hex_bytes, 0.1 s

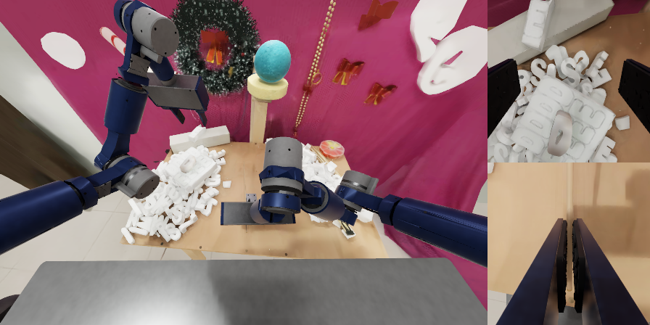R 9 483 201, -13 94 33, 99 11 6, 3. L -174 335 486, 6 93 37, 99 0 -17, 74. Base. Head 0 49. Camera 550, 0 75 66, 100 0 0

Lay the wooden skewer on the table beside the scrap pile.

7C18D98317EF7BF7EAFFF800800800800800800228800800800800800
